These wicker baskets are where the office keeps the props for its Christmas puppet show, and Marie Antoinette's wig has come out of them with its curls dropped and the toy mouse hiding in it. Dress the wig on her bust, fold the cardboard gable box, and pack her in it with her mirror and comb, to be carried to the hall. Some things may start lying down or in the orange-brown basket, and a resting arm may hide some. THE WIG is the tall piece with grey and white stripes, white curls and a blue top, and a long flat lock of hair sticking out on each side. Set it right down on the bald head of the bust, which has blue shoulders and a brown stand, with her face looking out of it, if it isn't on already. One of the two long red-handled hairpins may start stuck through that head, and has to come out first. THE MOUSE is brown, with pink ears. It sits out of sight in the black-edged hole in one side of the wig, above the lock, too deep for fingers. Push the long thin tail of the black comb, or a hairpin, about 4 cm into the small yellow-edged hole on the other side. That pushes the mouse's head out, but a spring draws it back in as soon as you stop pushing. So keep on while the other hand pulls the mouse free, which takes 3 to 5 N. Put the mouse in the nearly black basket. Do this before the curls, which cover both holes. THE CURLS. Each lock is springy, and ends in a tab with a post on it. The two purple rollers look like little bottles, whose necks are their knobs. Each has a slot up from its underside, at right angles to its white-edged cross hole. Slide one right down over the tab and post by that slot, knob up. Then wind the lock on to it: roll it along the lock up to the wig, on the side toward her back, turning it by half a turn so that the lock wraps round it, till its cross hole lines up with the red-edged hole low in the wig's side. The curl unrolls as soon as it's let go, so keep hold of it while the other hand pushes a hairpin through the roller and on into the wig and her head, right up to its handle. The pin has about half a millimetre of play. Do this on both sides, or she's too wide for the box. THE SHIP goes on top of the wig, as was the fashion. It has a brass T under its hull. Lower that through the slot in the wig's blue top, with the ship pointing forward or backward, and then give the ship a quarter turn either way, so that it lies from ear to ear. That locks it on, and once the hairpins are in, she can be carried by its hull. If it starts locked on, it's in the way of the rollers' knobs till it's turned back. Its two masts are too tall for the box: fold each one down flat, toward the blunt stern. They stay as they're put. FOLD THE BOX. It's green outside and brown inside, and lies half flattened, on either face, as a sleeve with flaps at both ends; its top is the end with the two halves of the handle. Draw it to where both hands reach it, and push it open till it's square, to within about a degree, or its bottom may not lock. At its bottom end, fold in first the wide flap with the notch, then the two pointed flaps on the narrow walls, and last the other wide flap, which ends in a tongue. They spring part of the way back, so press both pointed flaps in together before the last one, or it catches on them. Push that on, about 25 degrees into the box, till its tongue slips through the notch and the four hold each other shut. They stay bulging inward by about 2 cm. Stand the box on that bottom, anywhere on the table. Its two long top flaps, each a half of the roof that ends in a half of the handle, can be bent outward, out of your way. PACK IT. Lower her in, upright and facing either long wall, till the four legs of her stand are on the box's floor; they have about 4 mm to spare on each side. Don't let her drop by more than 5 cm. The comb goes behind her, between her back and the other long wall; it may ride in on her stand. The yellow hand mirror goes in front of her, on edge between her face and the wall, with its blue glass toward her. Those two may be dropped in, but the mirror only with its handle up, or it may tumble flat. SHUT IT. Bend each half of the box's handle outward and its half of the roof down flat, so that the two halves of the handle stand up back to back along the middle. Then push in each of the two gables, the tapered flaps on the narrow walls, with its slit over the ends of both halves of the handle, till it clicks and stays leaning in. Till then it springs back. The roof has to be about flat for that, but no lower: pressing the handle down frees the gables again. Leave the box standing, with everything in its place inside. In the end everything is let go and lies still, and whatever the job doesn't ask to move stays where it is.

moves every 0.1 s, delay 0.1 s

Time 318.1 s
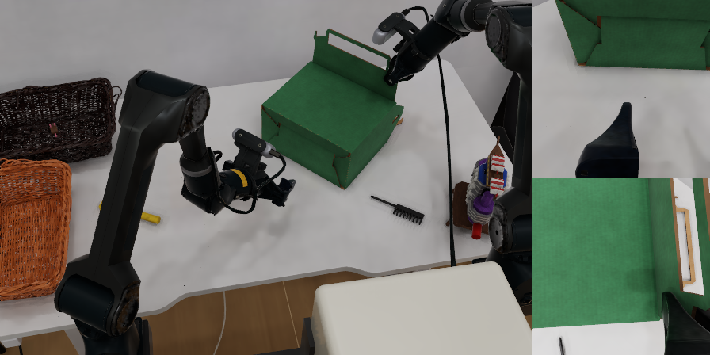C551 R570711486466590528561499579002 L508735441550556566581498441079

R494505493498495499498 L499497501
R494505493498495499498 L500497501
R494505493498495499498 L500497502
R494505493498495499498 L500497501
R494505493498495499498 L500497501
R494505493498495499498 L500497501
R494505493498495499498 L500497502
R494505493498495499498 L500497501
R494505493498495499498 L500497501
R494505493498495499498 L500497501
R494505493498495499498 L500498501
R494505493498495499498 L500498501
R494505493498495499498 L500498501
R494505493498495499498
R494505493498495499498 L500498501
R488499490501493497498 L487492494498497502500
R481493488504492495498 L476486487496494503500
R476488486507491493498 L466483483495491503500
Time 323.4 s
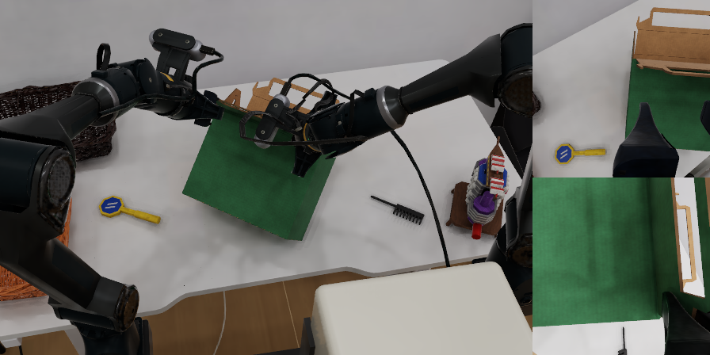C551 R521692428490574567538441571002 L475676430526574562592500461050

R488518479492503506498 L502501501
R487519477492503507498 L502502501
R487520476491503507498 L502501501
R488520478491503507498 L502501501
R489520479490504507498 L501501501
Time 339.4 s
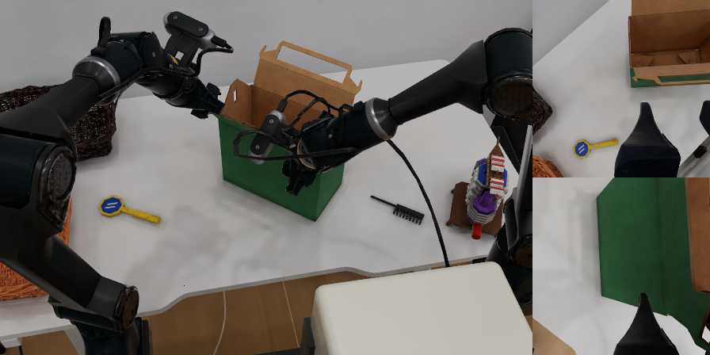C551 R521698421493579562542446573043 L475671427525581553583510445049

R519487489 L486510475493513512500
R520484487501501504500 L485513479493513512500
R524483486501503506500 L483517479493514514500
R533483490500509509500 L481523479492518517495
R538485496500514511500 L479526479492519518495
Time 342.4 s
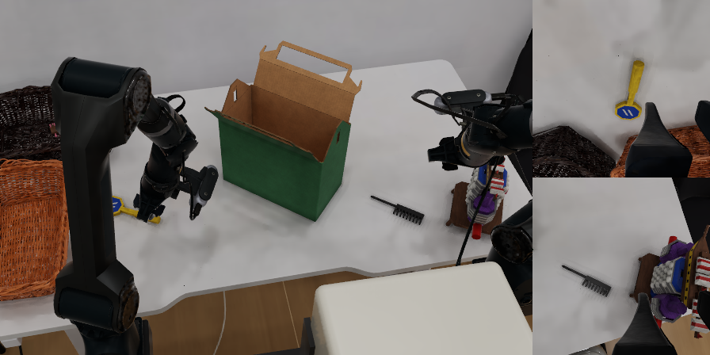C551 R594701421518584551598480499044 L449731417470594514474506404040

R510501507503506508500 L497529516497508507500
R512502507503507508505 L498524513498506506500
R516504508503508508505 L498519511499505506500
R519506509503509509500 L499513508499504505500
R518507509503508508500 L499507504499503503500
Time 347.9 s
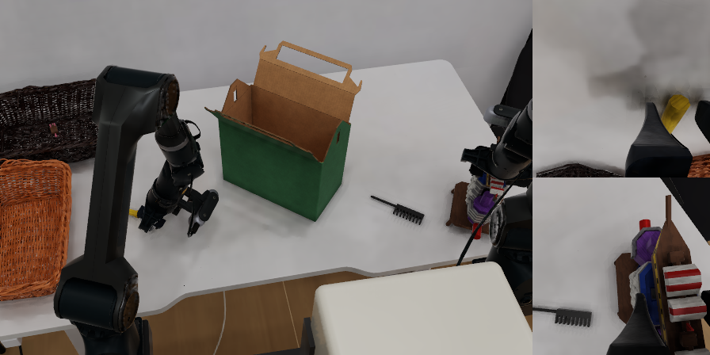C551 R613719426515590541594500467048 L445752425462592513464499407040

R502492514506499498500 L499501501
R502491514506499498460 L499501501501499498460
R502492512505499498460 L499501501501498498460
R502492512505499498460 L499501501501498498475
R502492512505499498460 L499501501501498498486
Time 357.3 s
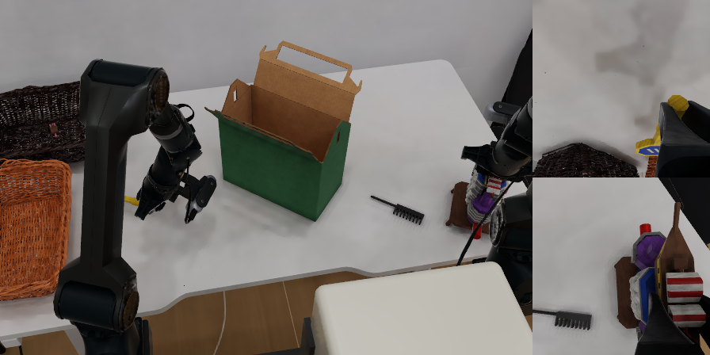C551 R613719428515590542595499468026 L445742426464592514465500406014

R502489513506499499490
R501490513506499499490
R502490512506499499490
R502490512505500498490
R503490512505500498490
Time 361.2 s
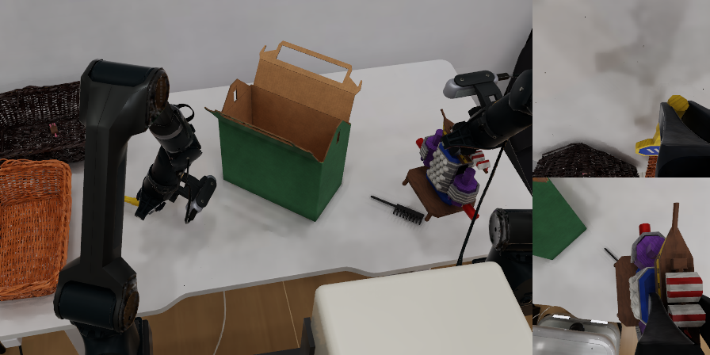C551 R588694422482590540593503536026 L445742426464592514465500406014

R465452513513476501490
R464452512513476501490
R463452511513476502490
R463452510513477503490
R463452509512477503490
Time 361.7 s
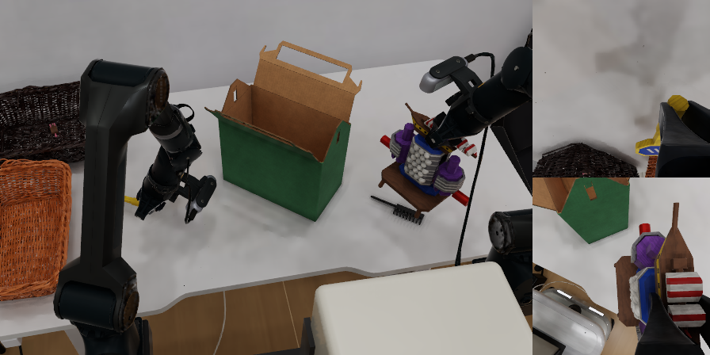C551 R576686420469589532575502566026 L445742426464592514465500406014

R463449510511480504490
R464447511510482504490
R467440514510487505490
R469434516511491505490
R472427518511496505490
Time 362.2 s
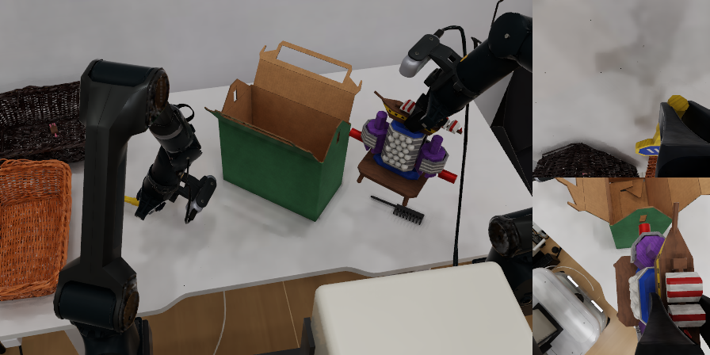C551 R564674420460589523554503584026 L445742426464592514465500406014

R474423519510499505490
R471426521510501506490
R468431522510501507490
R462445526510502507490
R458457528509502507490
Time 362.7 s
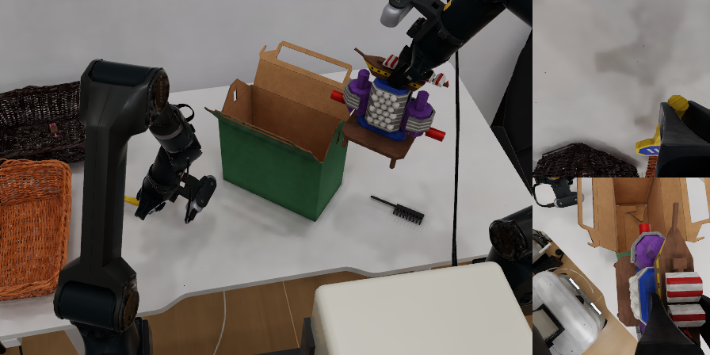C551 R554656425460589522551501586026 L445742426464592514465500406014

R462465526509502508490
R461466527510502509490
R458464529511501509490
R458462529512501510490
R456461530513502511490
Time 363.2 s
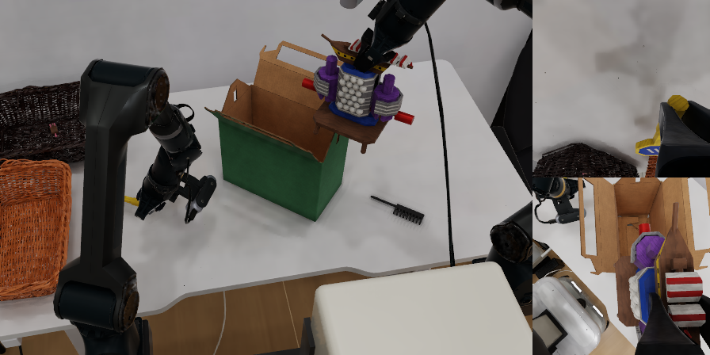C551 R541655433463591520551502586026 L445742426464592514465500406014

R455460531512502511490
R458459529512502511490
R457458529512502512490
R456457528512501512490
R459457525511501512490
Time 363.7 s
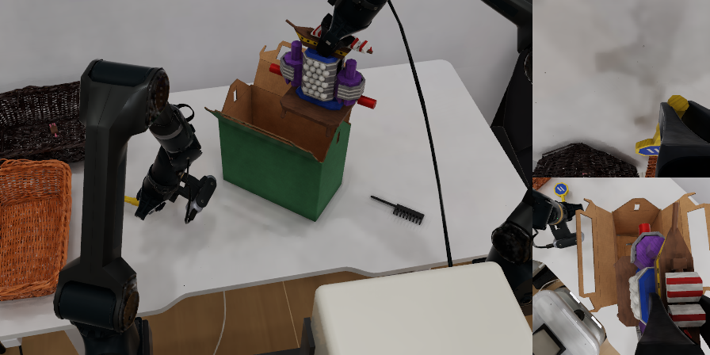C551 R527655443462590521551501586026 L445742426464592514465500406014

R459458524511501511490
R461459522511501511490
R464459520511501511490
R474465515511501511490
R483470509510501511490
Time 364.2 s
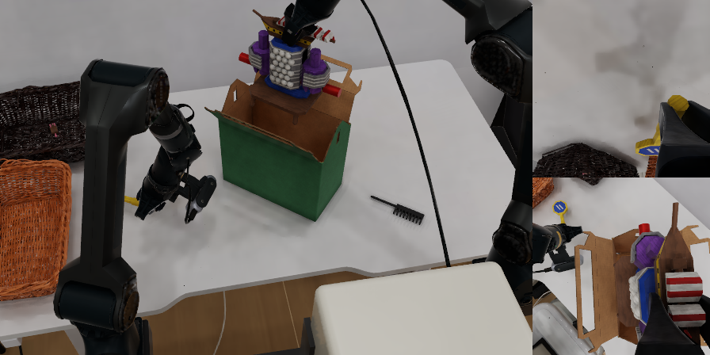C551 R514656451462590522551501586026 L445742426464592514465500406014

R489472506511501511490
R489471507511501512490
R489468507512501512490
R489463508512501513490
R488461508512501513490
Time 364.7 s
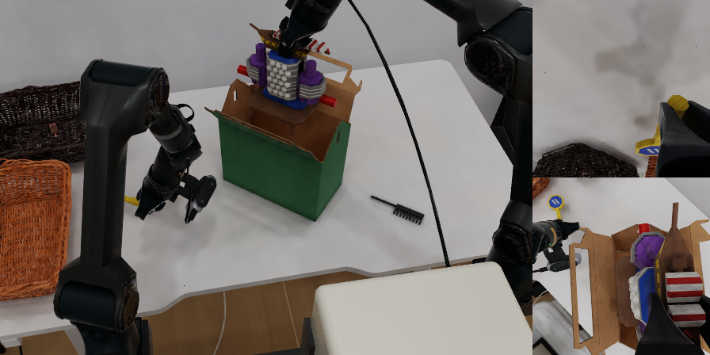C551 R514663451464591521552501585026 L445742426464592514465500406014

R488460508513500513490
R489460508513500513490
R489458507512500513490
R489455507512500513490
R489451507512501513490
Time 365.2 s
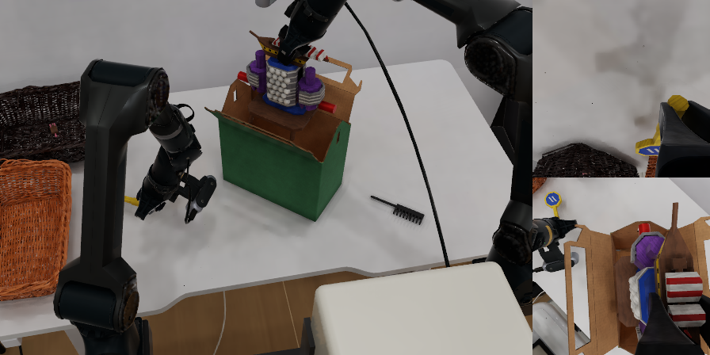C551 R513667451464591521552501586026 L445742426464592514465500406014

R489451507512501513490
R489451507512501513490
R489451507512501513490
R489451507512501513490
R489451507512501513490
R489451507512501513490
R488456508513501513490
R488465507513501512490
R489480507510501510490
R493496505506501506490
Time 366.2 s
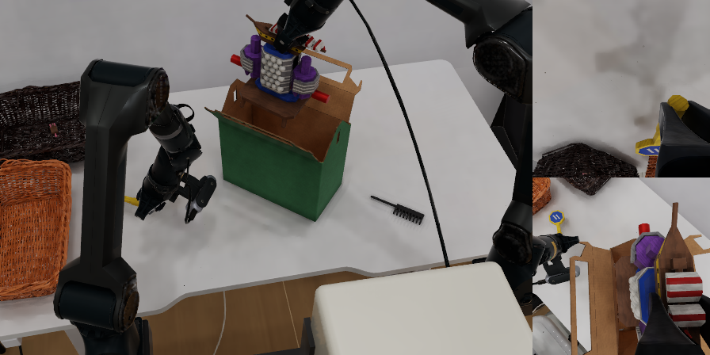C551 R511660453458586528552498585026 L445742426464592514465500406014

R495505504504500504490
R495506504504500503490
R494508506505500504490
R493511507505500505490
R492520508505500505490
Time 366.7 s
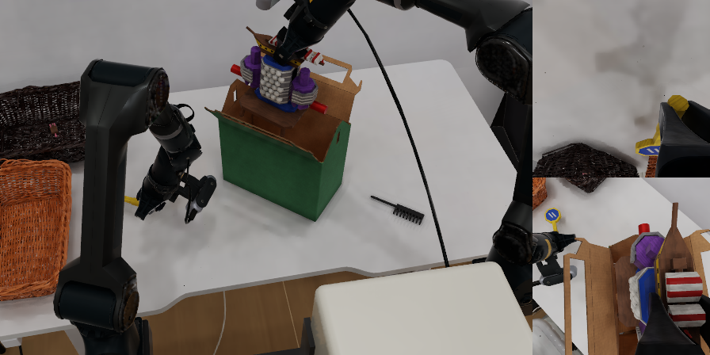C551 R512668452458586528553498585026 L445742426464592514465500406014

R492526509505500505490
R492518509505501504490
R492520509504501504490
R494528508503500503490
R496526505
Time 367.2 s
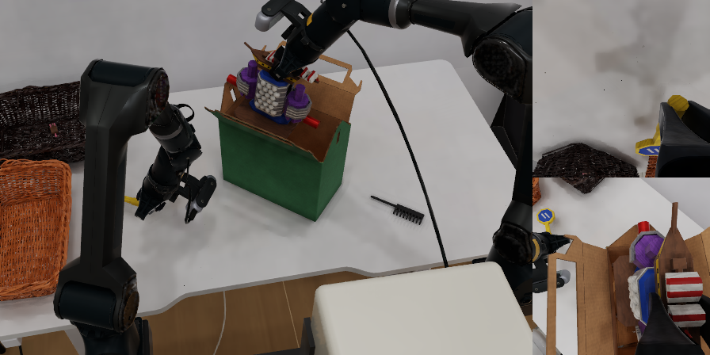C551 R510678454455584531553497585026 L445742426464592514465500406014

R497531505
R495529507503501502490
R493515510505501504490
R494524509503501502490
R497537505
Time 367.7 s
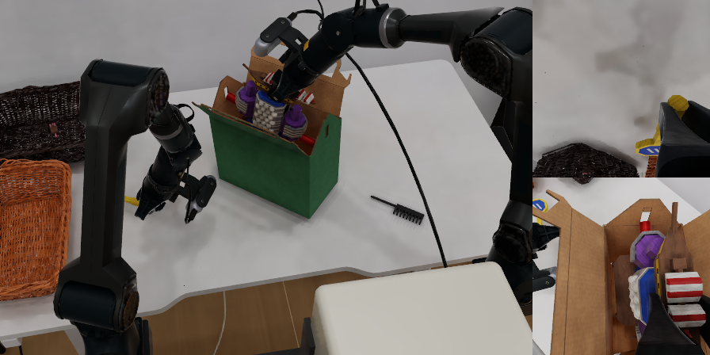C551 R509691454455584531553497585026 L445742426464592514465500406014

R498530504
R497523506503500502490
R495516509504501503490
R494505511506501504490
R496503510504501503490
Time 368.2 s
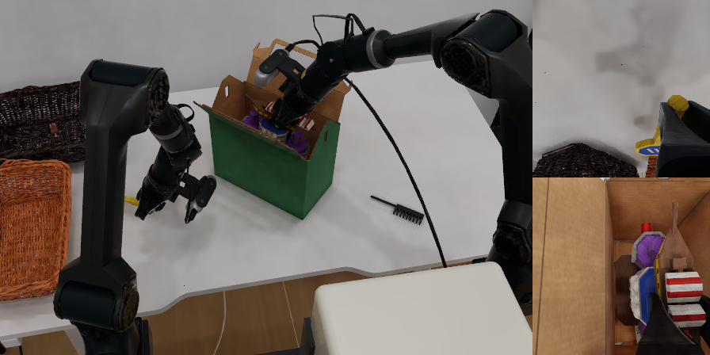C551 R510706452458587527552498586026 L445742426464592514465500406014

R498504506503501502490
R499506505502501501490
R500508504
R499504504502500501490
R499503504
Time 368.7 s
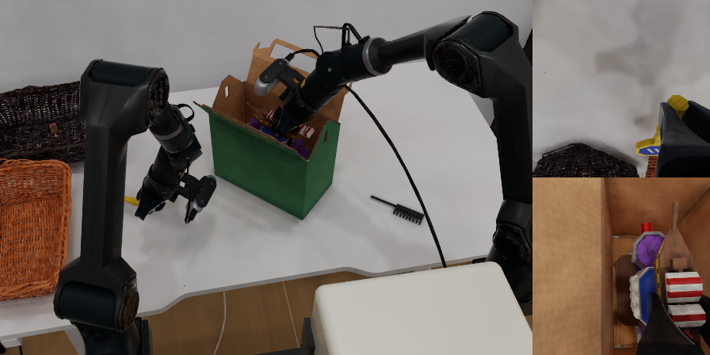C551 R511712451459587527552498585026 L445742426464592514465500406014

R498501505502500501490
R499501505
R499499505
R500499504501501501490
R500500504
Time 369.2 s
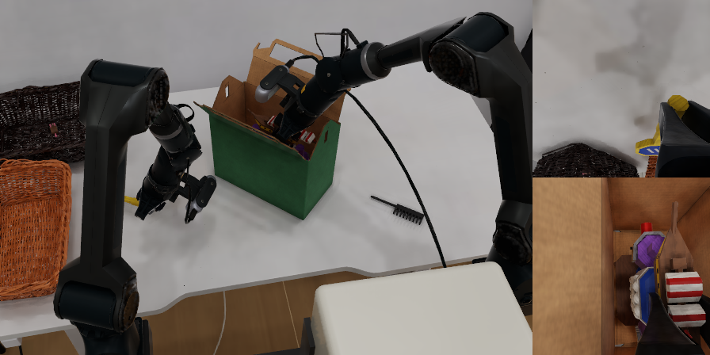C551 R511714451460588525551499586026 L445742426464592514465500406014

R501503502500501500490
R501502502
R501500503
R501499503
R501499503
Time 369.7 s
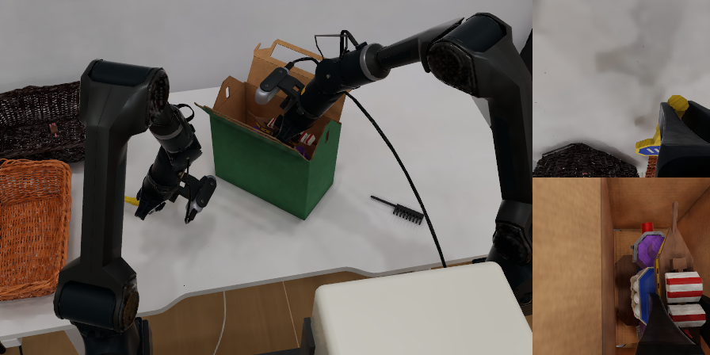C551 R511715450460588525551499586026 L445742426464592513465500406014

R501499503
R501499503
R501499503
R501499503
R500499503
R500498503
R500498503
R497502505500501499490
R495505507498502498490
R495508506497503497490
R497510504497502496490
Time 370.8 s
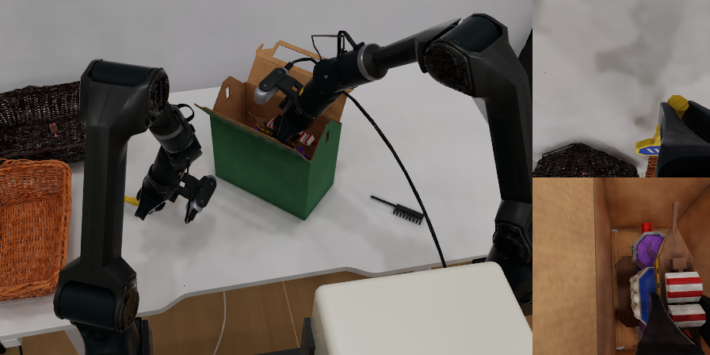C551 R511717452462589524553500585026 L445742426464592513465500406014

R500511500497501496490
R503513498497500497490
R504514496497499497490
R505517494497499496490
R506519493497499496490
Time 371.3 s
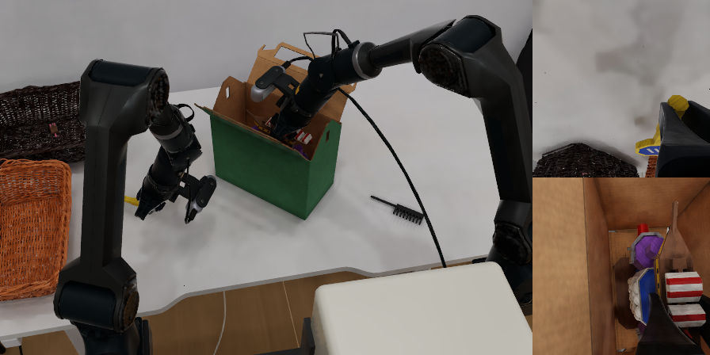C551 R510717453463590524555500584026 L445742426464592513465500406014

R507521492496499495490
R507521492496499495490
R507521492496499495490
R507521492496499495490
R507521492496499495490
R507521492496499495490
R507519493496499496490
R507519493496499496490
R507519493496499496490
R506519493496499496490
R506519493496499496490
R503512496498499497505 L500485496504496497490
R500505499500499499500 L499471493507493494490
R498500502501500500500 L500461492510490492490
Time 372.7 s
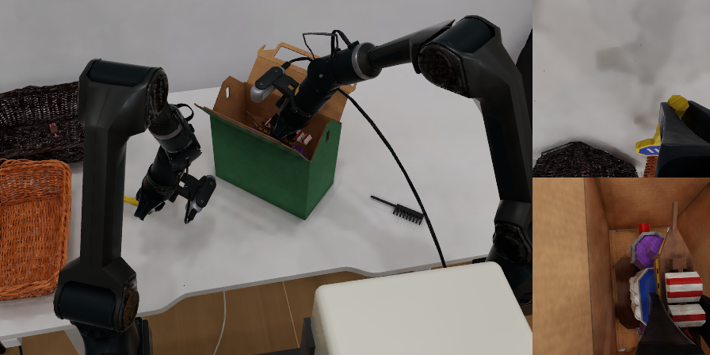C551 R510717453464590524555500584026 L445740425464592514466501406014

R499502502501500500514 L501458494512489491490
R499502502501500500507 L502457495513488490490
R500503502 L502463496511490490490
R502505498499499499510 L504462497512490489490
R503507497498499498511 L506460498514491489490
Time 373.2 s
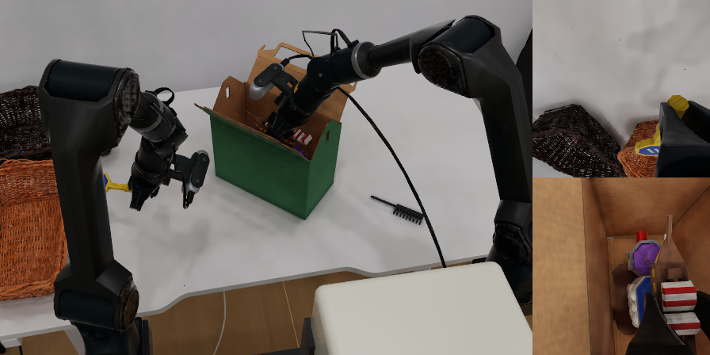C551 R509716454462589526555499583035 L445723422472593524480519404014

R503507497498499498507 L505465499512493491490
R506483494 L508462501514493489490
R509460491498499498500 L511458502516492487490
R511441489498499498500 L514452504518492485490
R512434490498500498500 L516451506519492484490
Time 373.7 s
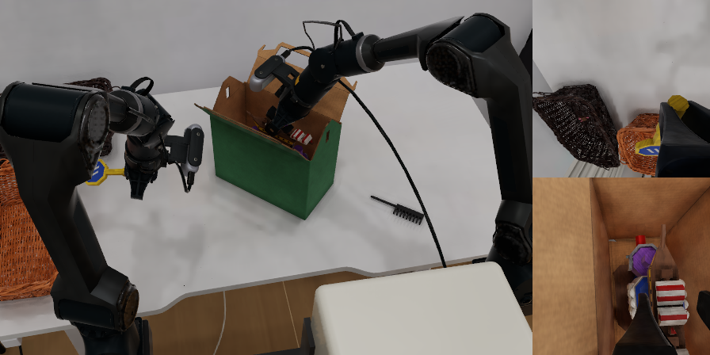C551 R509708454461588526555499584044 L448707421481590538494538408014

R515438488502498498500 L520450508519493483490
R518444486506497498500 L522450509519494482490
R522453484513495499500 L526448511519495481490
R524461481517494500500 L528447513519496480490
R530478479517494498500 L529449514517497481490
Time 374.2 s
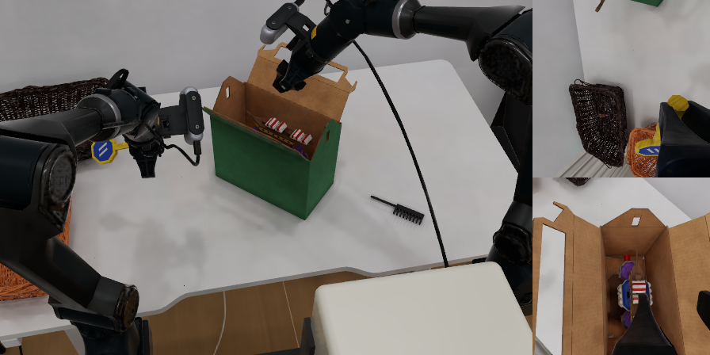C551 R514679452457583536553490585044 L455688423495582557513557419014

R534488481517494498500 L529450517516498482490
R532496483515495497500 L526454517514498484490
R534507484512495496500 L526456518513498484490
R537516484510496494500 L526456518512499484490
R541522483509496493500 L527454518512499483490
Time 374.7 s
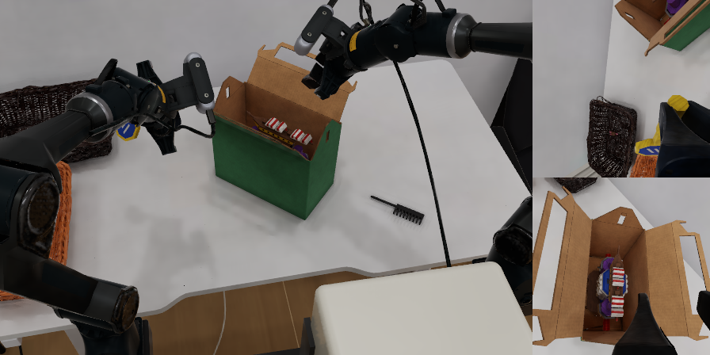C551 R526672445454573551546470584044 L464674426508572569528565429014

R531519488506498494500 L521463515510500487490
R530522489504499495500 L521463515510500488490
R532525489503499494500 L523461516510500487490
R538531487503499493500 L527456519510500485490
R531527489502499494500 L522462516509500486490
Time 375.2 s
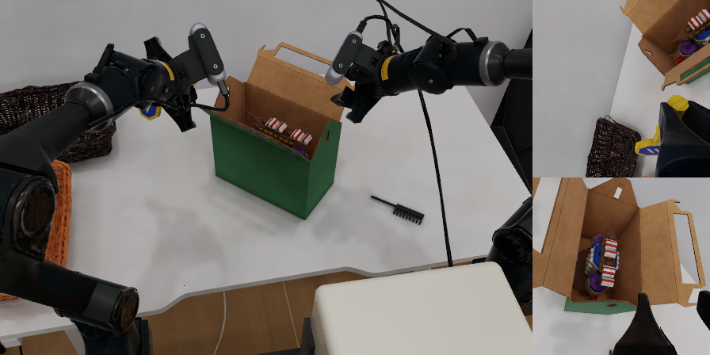C551 R539677440456570557541459582044 L472663431518564575539565435014

R530528489501499494500 L523464517508500486490
R531530488500500494500 L525464517507500485490
R536534486499500493500 L529460520508500484490
R529529488499500494500 L523466517507500487490
R529530488498501494500 L523466517506500486490
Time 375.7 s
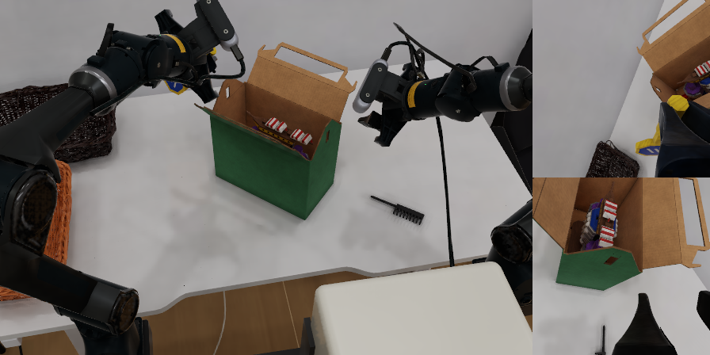C551 R551686437460570559538455580044 L481652436528555579550561439014

R530532488497501494500 L525466518506500485490
R535537486496502493500 L528463520506500483490
R528531487496501494500 L523468517506500487490
R527532487495501494500 L522470518504499486490
R527536487493502494500 L524471519503499485490
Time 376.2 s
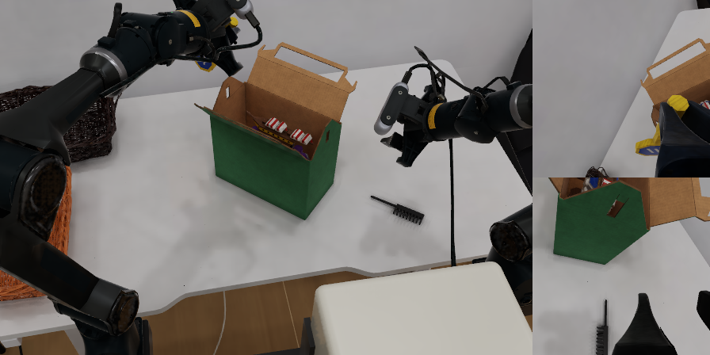C551 R561695434465573559539454580044 L490643441537547580560554441014

R531542486490503493500 L528469521503499482490
R526537486491502494500 L522473518503499485490
R524539486489502495500 L521477519502499485490
R523543486486503496500 L522481520501498485490
R525549485483504497500 L526481523500498483490
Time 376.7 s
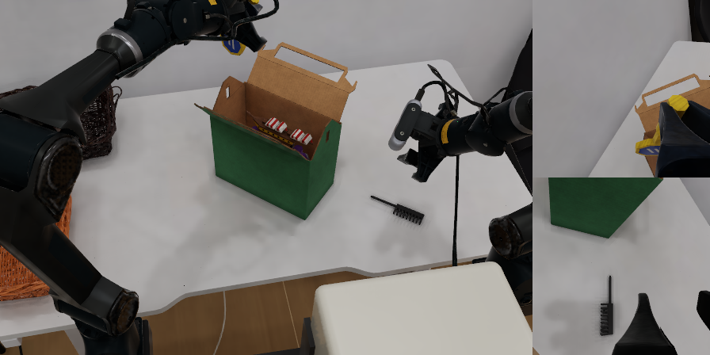C551 R570706432470579554540459582044 L499637447544541580569542441014

R520539485486503497500 L520483519501498486490
R517540485485502499500 L520492521499497485490
R516544486483502500500 L522499524496497484490
R514542486483502501500 L521502524496497485490
R510539490485502502500 L518510524494495487490
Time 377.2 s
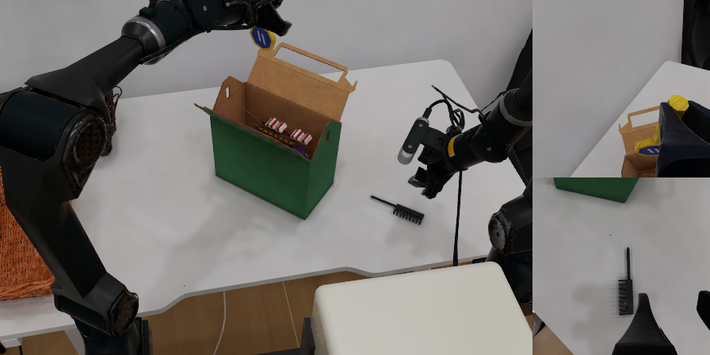C551 R577721429473587540543474586044 L508639454549539578576525440014

R507538493487502503500 L515517524493494489490
R506538494487502504500 L513521524492492489490
R505539494487501504500 L510526522493491491490
R504540494487500505500 L507528520495491493490
R502539493488499505500 L506525518497491495490
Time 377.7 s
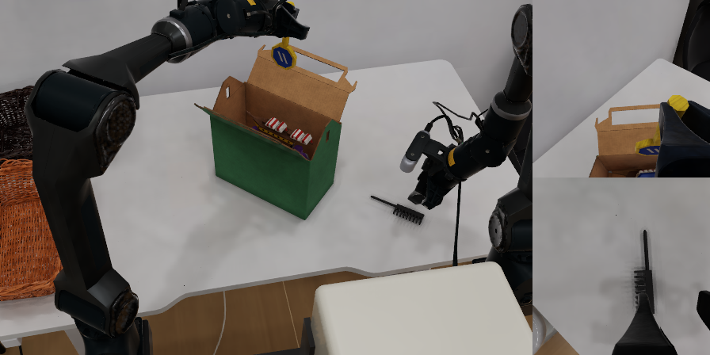C551 R579735429468591528547490588044 L514652461547545576583506445014

R502526492491500503500 L504525513501494496490
R501515491494500501500 L503524509503497496490
R501508491495500500500 L502521506504499497490
R502506490496500500500 L502512505504500497490
R502506490496500500500 L502507505504502497490
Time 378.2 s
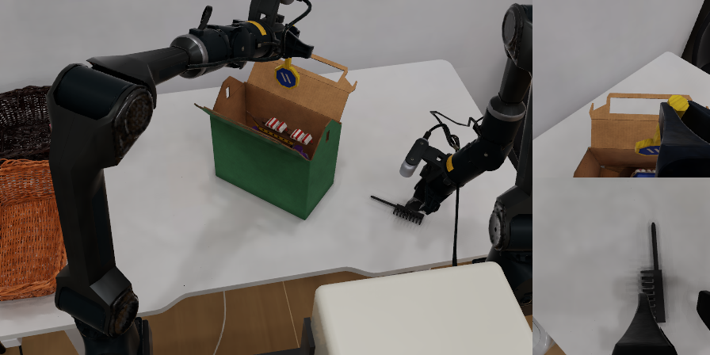C551 R579741430465591522548497588044 L514665463543546577587501451014

R502506489496500499500 L503504505503503497490
R502506489496499499500 L503505504502504497490
R502506489496499499500 L502505504501504497490
R502506489496499499500 L501504504501504497490
R502506489496500499500 L501504504501503498490
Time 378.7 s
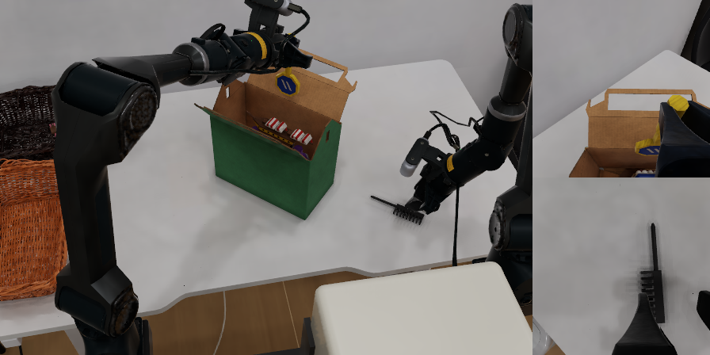C551 R579741430464591522547497588044 L515669464545545577586501449014

R502506490496500499500 L501504503501503498490
R502506489496500499500 L501504503501503498490
R502506490496500499500 L501502503501502498490
R502506490496500499500 L502499503502502498490
R502506489496500499500 L502497502
